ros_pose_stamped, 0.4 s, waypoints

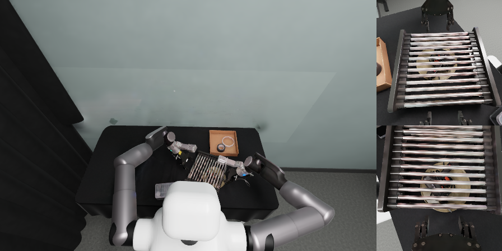R 390 -219 103, 15 39 -91, 93 -37 -1, 60. L 480 17 78, -23 -59 -78, -93 37 0, 59. Camera -125 4 1234, 63 2 -78, 4 -100 1
right_pose: {position: {x: 0.3904, y: -0.2194, z: 0.1035}, orientation: {x: -0.808, y: -0.548, z: -0.175, w: 0.123}}
right_gripper: {position: 0.0601}
left_pose: {position: {x: 0.4804, y: 0.0174, z: 0.0776}, orientation: {x: 0.531, y: -0.779, z: 0.188, w: 0.277}}
left_gripper: {position: 0.0592}

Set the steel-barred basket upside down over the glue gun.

right_pose: {position: {x: 0.3916, y: -0.2137, z: 0.0858}, orientation: {x: -0.808, y: -0.550, z: -0.178, w: 0.119}}
left_pose: {position: {x: 0.4751, y: 0.0087, z: 0.0601}, orientation: {x: 0.531, y: -0.779, z: 0.185, w: 0.278}}
left_gripper: {position: 0.0602}
